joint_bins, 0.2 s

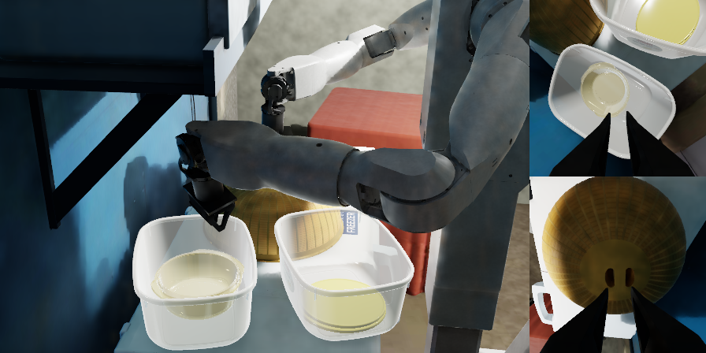R joints -50 -45 70 104 27 -41 85, 513 -118 194, 2 1 -100, 96 26 2, 35. L joints 45 60 -54 -93 -7 -23 81, 559 319 245, -7 -30 -95, -69 70 -17, 23. Camera 266 1472 916, 15 -89 -43, -99 -16 0

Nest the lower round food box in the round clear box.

122 126 132 130 124 126 127 99 130 128 127 129 129 128 128 68
